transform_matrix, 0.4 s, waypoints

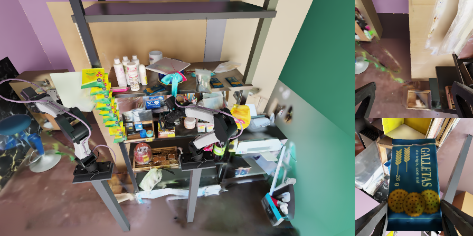R 183 -110 558, 34 56 -75, -84 -17 -51, 60. L 273 470 692, 83 -2 -56, -1 -100 3, 90. Camera -606 -110 1281, 75 -10 -65, -13 -99 0
right matrix: 0.416 -0.844 0.338 0.183 -0.808 -0.173 0.564 -0.110 -0.418 -0.507 -0.754 0.558; gripper: 0.060
left matrix: 0.563 -0.006 0.826 0.273 0.019 -1.000 -0.020 0.470 0.826 0.027 -0.563 0.692; gripper: 0.090

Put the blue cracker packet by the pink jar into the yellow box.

right matrix: 0.432 -0.830 0.352 0.186 -0.788 -0.159 0.594 -0.103 -0.437 -0.535 -0.723 0.569; gripper: 0.058
